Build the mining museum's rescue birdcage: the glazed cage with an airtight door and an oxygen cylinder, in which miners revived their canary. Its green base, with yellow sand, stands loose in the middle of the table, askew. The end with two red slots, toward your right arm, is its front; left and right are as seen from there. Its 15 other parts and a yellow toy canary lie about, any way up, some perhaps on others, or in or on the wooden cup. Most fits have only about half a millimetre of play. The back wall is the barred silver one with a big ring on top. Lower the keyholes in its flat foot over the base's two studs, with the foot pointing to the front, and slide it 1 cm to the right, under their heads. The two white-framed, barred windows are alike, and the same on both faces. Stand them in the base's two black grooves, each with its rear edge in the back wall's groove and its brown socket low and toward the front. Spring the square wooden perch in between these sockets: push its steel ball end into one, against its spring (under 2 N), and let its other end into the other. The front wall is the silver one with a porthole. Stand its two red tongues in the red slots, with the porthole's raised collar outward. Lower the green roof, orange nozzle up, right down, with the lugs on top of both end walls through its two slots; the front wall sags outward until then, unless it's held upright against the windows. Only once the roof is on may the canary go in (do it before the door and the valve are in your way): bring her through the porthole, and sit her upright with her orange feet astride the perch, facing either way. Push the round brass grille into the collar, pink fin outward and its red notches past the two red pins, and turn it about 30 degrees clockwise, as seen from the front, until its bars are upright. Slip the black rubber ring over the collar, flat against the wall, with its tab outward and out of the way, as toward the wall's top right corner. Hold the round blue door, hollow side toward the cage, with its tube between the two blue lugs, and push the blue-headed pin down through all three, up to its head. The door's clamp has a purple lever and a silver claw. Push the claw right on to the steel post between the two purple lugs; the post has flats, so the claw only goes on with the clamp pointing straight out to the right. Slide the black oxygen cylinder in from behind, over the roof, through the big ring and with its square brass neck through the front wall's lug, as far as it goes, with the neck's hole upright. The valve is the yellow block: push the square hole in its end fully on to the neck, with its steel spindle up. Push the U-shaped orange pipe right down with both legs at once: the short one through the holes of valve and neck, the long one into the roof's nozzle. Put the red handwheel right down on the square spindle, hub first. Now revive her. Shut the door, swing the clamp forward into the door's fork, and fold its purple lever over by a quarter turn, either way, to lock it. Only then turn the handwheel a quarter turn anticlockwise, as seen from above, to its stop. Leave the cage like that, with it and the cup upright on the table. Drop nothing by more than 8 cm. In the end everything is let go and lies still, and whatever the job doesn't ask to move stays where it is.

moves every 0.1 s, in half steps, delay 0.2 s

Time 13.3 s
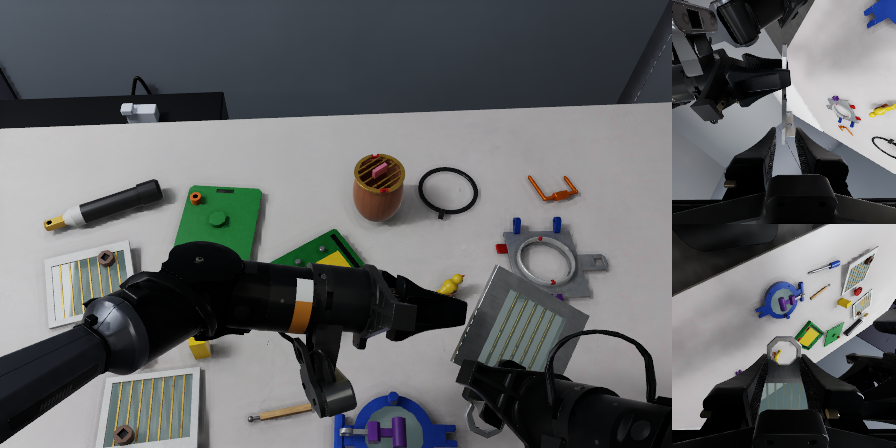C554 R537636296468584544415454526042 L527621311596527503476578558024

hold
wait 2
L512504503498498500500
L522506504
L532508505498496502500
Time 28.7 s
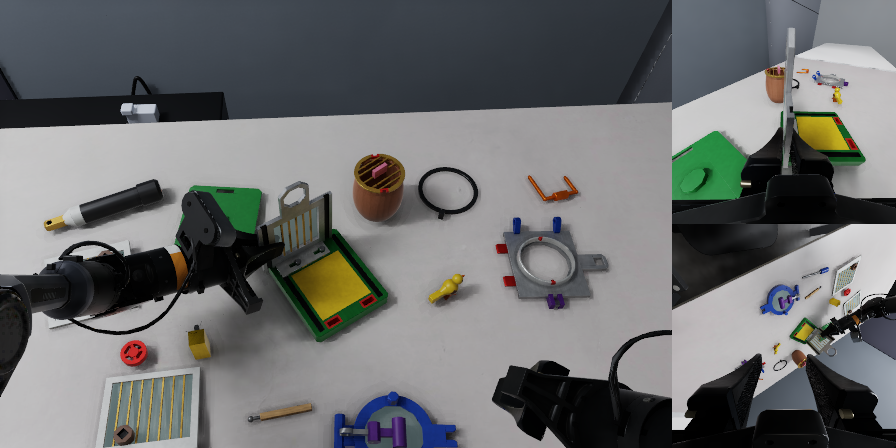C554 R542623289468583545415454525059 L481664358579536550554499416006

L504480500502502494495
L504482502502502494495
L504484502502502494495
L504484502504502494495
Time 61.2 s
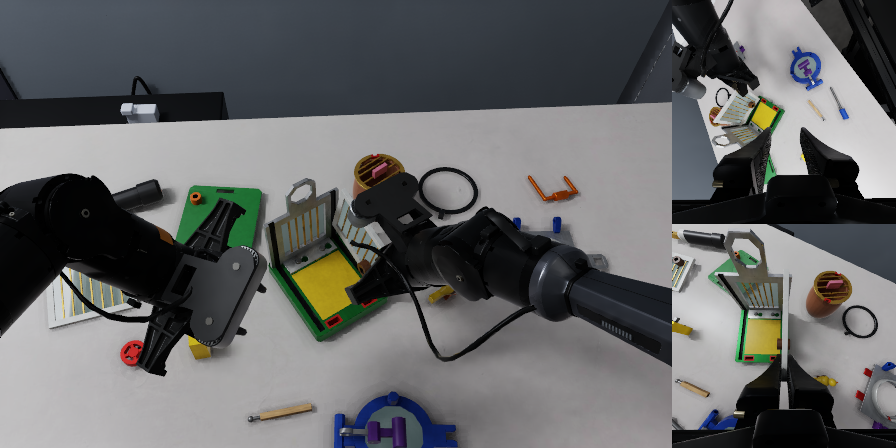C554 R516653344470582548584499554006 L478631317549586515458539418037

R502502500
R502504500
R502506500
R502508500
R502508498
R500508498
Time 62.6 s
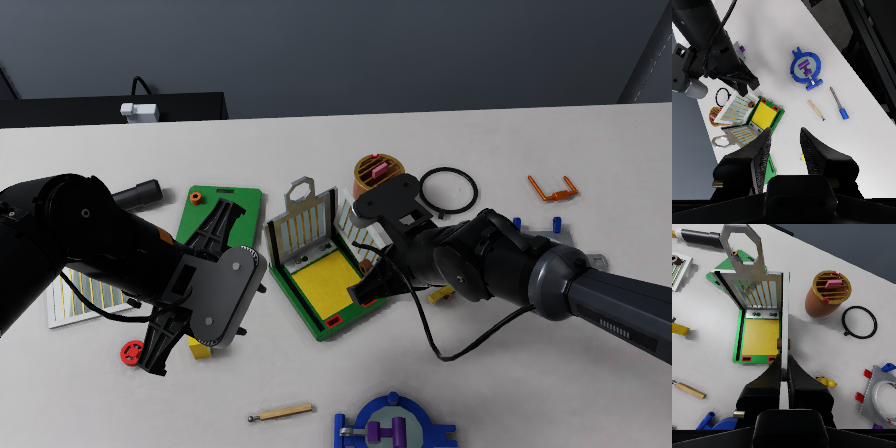C554 R516654345470582549584499554006 L478631317549586515458539418037

R500506498
R496506496
R498508496
R498510496
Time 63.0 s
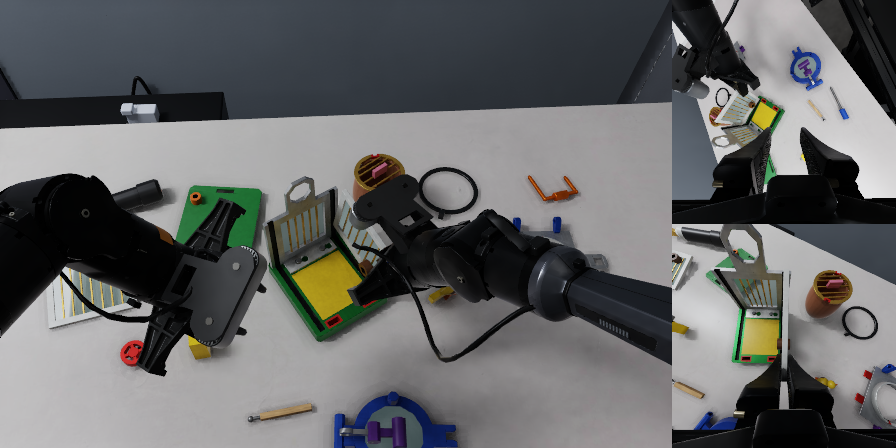C554 R516654345470582549584498555006 L478631317549586515458539418037

R500512496
R500512498
R500512498
R500512498
R500512498
R500512498
R500512498
R500512498
R500512498
R500512498
R500510498
R500506498
R500502498
R500498498
R500492498
R500488498
R498486498
R498484498
R498486498
R500488498
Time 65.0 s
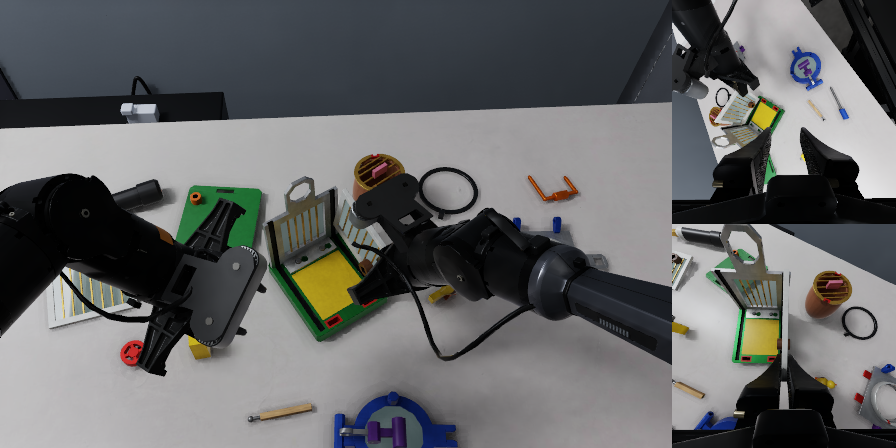C554 R516654345470582549584498555006 L478631317549586515458539418037

R500488498
R500490498
R498490498
R500492498
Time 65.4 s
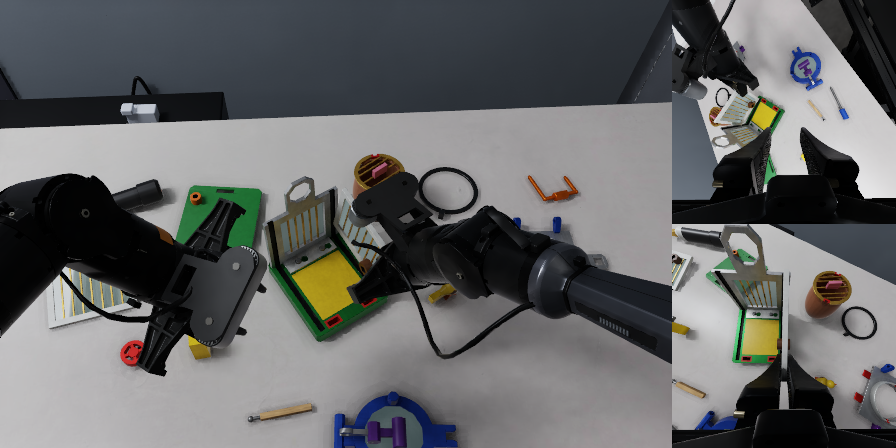C554 R516654345470582548584499555006 L478631317549586515458539418037

R500494498
hold
hold
hold
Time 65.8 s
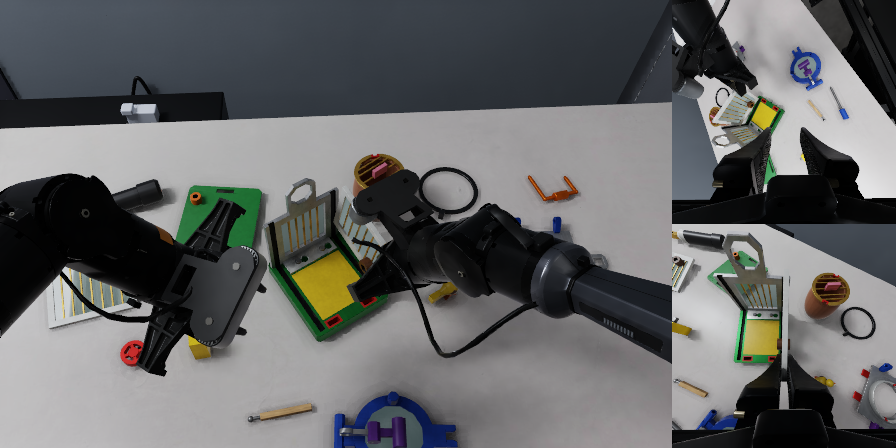C554 R516653345470582548584499554006 L478631317549586515458539418037

hold
R500504498
R500506496
R500506496
R500506496
R498506496
R498506496
R498504496
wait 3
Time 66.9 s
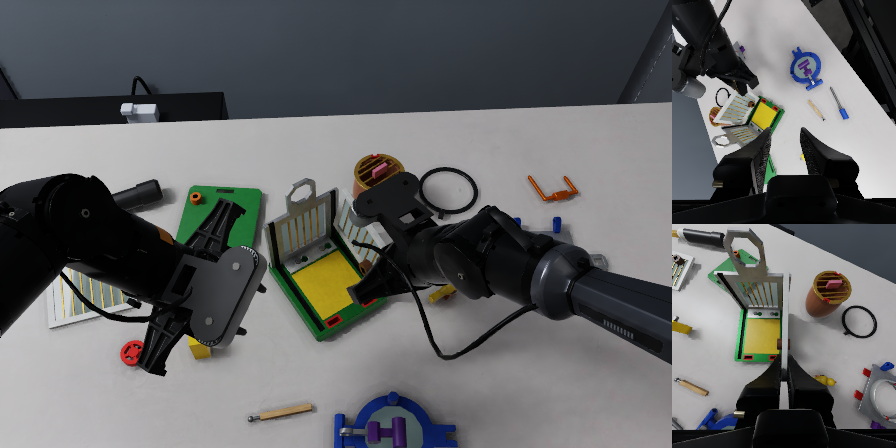C554 R516653344470582548584499554006 L478631317549586515458539418037

R500502502
hold
R502504502
R502506502500500502495
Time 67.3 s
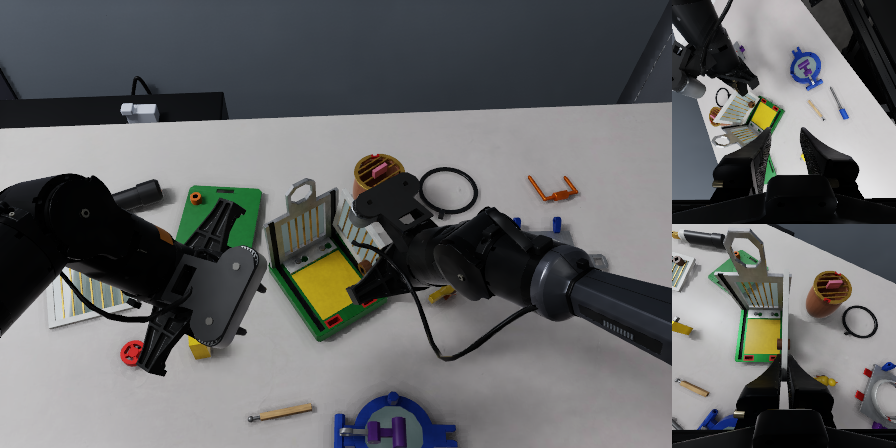C554 R516653344470582548584499554006 L478631317549586515458539418037

R502506500
R500506500
R500504500
R500504500
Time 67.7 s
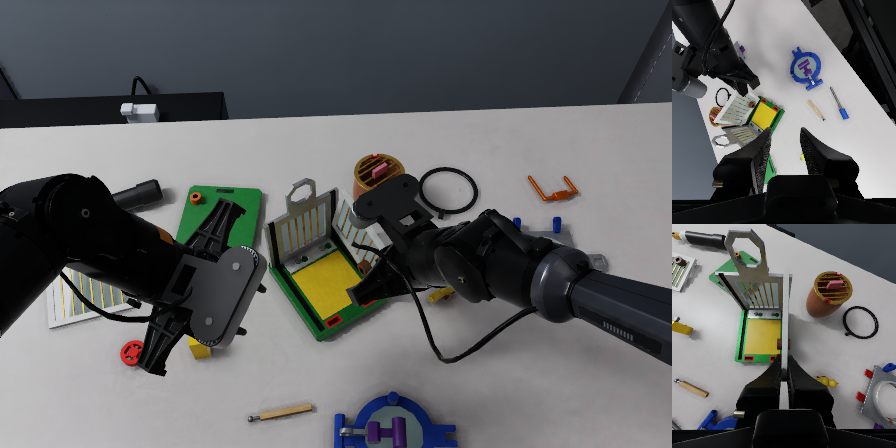C554 R516654344469582549584500554006 L478631317549586515458539418038

R502504500
R502504502
R504504502
R504506504
R502506504
R500506502
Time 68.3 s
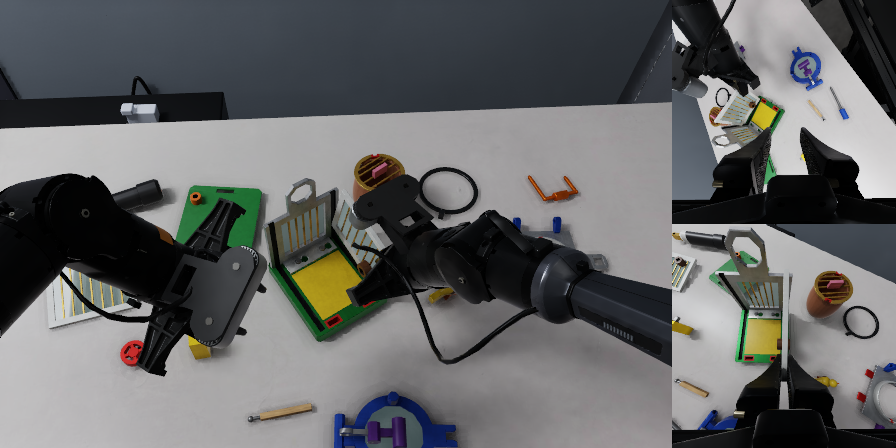C554 R516654344469582549584500554006 L478631317549586515458539418038

R500506500
R500508498
R502508500
R506508502
R506508502
R504508504
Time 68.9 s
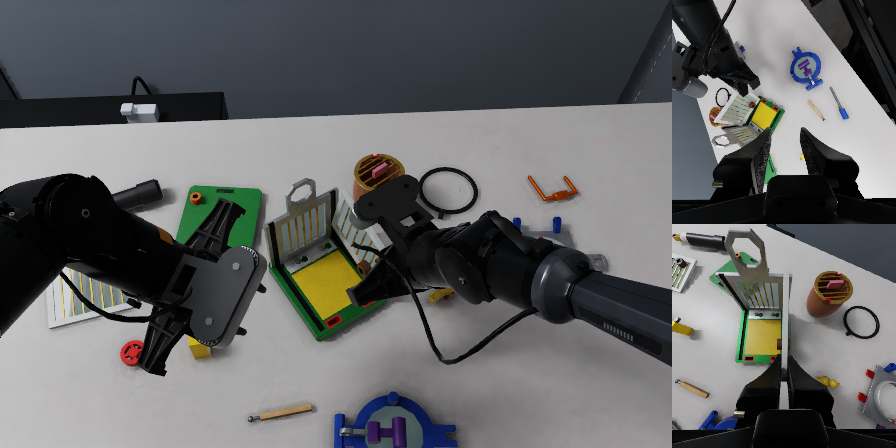C554 R516654344468581549584500554006 L478631317549586515458539418038

R502508502
R498508500
R496510498
R496510498
R500514500
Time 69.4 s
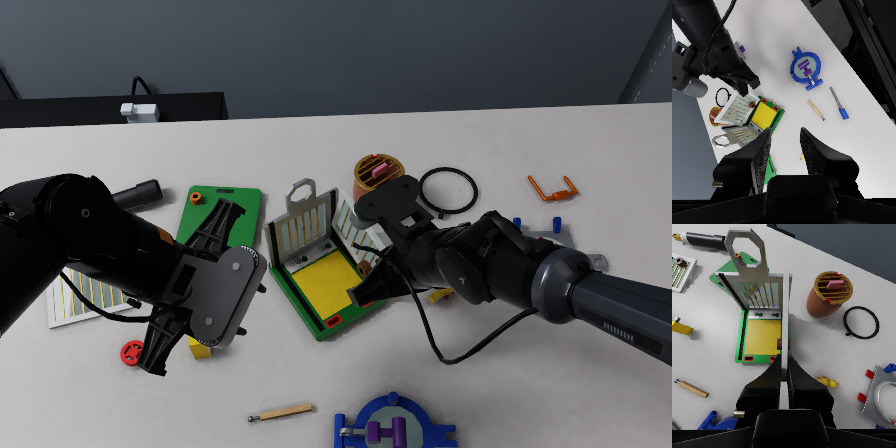C554 R516654344468581549584500554006 L478631317549586515458539418038

R504516502
R504518502
R506518504
R506516502
